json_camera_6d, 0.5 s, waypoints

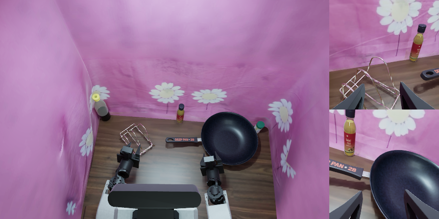R 220 220 1217, 1 -69 72, 96 -19 -20, 52. L -141 171 1186, 27 -69 67, 96 26 -12, 44. Camera 1367, 0 -45 -89
{"right": {"position": [0.220, 0.220, 1.217], "rotation": [-0.273, -0.699, -0.661, 0.962, -0.191, -0.195], "gripper": 0.052}, "left": {"position": [-0.141, 0.171, 1.186], "rotation": [0.089, -0.675, -0.733, 0.958, 0.258, -0.121], "gripper": 0.044}}

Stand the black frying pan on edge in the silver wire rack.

{"right": {"position": [0.190, 0.253, 1.268], "rotation": [-0.661, -0.426, -0.617, 0.749, -0.430, -0.504], "gripper": 0.054}, "left": {"position": [0.057, 0.170, 1.206], "rotation": [0.326, -0.628, -0.706, 0.740, 0.635, -0.223], "gripper": 0.045}}
